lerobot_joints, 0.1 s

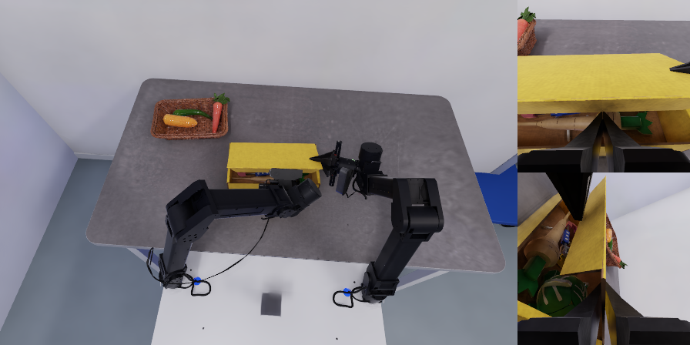R joints 4 104 48 34 -67 -89, 389 -115 127, 29 94 -17, 42 4 91, 2. L joints -63 109 73 -17 -51 -46, 328 -24 112, 85 5 -52, 4 -100 -2, 0. Camera -160 45 957, 50 2 -86, 7 -100 2
{"right_j1.pos": 3.6, "right_j2.pos": 104.4, "right_j3.pos": 48.3, "right_j4.pos": 33.7, "right_j5.pos": -67.1, "right_j6.pos": -89.4, "right_grip.pos": 3, "left_j1.pos": -63.3, "left_j2.pos": 109.1, "left_j3.pos": 72.5, "left_j4.pos": -17.5, "left_j5.pos": -51.5, "left_j6.pos": -45.9, "left_grip.pos": 0}

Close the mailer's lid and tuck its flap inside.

{"right_j1.pos": 3.8, "right_j2.pos": 107.0, "right_j3.pos": 44.8, "right_j4.pos": 45.3, "right_j5.pos": -67.5, "right_j6.pos": -89.3, "right_grip.pos": 1, "left_j1.pos": -63.8, "left_j2.pos": 109.6, "left_j3.pos": 71.2, "left_j4.pos": -16.0, "left_j5.pos": -52.6, "left_j6.pos": -46.6, "left_grip.pos": 0}
